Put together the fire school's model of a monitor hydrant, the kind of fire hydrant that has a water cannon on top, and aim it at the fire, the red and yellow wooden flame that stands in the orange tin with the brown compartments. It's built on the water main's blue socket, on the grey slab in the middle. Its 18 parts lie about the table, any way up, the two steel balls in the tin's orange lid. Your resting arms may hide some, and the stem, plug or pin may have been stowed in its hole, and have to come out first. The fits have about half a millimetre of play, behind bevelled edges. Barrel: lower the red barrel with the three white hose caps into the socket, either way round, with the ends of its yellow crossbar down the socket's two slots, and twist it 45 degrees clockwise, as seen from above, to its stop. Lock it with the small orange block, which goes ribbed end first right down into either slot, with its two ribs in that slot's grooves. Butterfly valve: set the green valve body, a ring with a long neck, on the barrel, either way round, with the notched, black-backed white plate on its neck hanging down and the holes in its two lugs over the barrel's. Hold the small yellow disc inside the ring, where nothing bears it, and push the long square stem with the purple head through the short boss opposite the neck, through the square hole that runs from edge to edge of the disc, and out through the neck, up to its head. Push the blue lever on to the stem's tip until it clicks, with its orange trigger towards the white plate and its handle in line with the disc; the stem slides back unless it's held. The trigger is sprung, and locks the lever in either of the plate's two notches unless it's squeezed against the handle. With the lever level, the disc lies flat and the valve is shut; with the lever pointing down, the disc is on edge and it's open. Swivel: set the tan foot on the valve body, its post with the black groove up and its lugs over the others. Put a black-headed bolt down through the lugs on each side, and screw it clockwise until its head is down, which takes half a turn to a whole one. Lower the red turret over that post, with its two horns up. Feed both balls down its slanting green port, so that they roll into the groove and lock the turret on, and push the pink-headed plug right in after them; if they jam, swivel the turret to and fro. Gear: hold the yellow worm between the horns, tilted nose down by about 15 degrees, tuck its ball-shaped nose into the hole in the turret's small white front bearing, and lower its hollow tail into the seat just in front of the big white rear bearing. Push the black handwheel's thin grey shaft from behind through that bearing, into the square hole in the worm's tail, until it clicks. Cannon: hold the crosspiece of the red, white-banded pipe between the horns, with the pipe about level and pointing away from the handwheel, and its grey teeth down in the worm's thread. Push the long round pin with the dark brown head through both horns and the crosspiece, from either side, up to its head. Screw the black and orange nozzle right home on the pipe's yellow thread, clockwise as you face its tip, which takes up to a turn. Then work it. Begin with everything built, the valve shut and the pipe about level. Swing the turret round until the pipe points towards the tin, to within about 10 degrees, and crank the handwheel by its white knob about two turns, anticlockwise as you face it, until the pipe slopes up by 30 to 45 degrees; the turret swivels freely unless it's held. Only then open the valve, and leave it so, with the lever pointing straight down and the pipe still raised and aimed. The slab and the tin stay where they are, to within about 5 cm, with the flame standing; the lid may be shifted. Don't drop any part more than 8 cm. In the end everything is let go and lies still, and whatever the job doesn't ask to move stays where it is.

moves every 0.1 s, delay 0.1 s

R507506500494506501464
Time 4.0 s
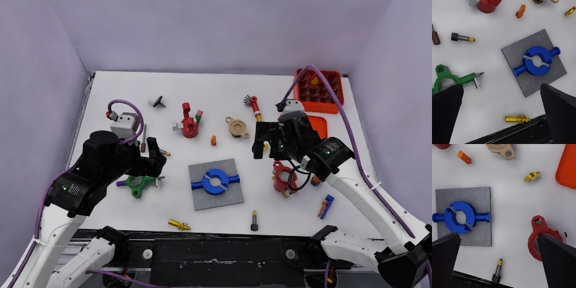C559 R541686359474569567596520517087 L457677347536555576593476474087

R515512500489512502464
R522518500484517503474
R524518499482520504500
R523515498482521505500
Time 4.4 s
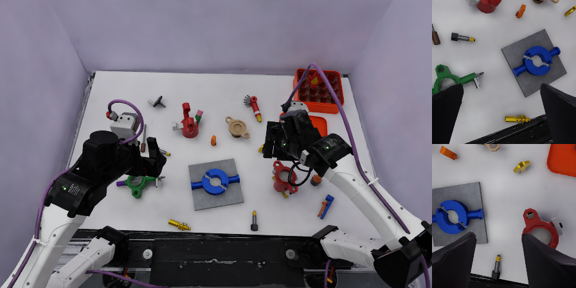C559 R546691359481576562598521504051 L457677347536555576593476474087

R522512498483521506500
R522512498483522506500
R521513497483522506500
R520514497483522506500
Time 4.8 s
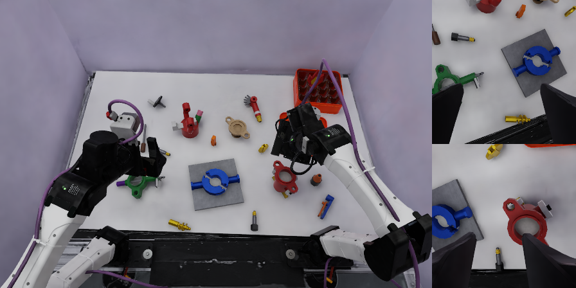C559 R555697359492586550595521479051 L457677347536555576593476474087

R520514497484522507500
R520514497484523507500
R519514497485523506500
R518515497485523506500
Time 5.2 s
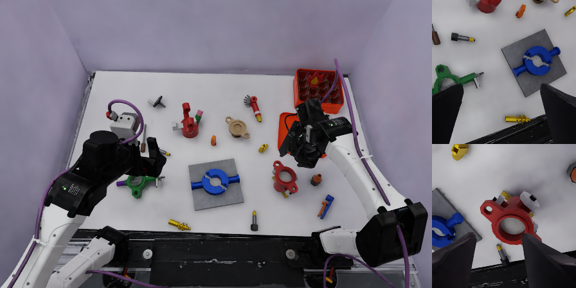C559 R562703359498593536587519454051 L457677347536555576593476474087

R517515497485523506500
R517516497485524506500
R516517497485524505500
R512517496486523505500
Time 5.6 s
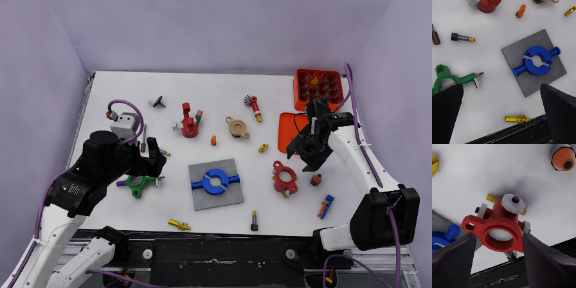C559 R568709358501597523575515435051 L457677347536555576593476474087

R509516496487521505500
R507514496489518504500
R503509495492513503500
R501508495493510502500
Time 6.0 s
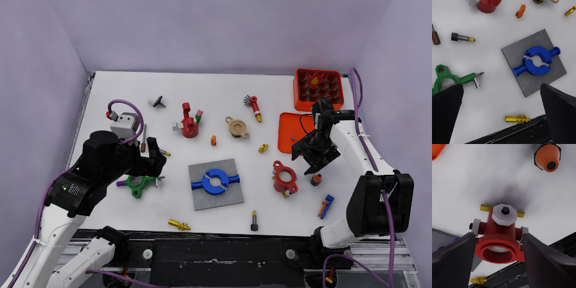C559 R572715358501599510558508419051 L457677347536555576593476474087

R499507494494508502500
R499510493493508502500
R500512493493508502500
R500512492493508502500
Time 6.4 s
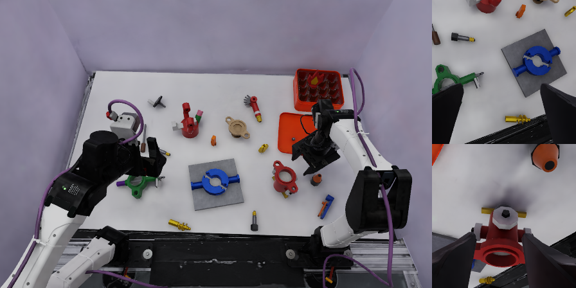C559 R572717358501600507553506415051 L457677347536555576593476474087

R500512493493508502500
R500509493494506501500
R500507494495505501500
R500504495496503501500
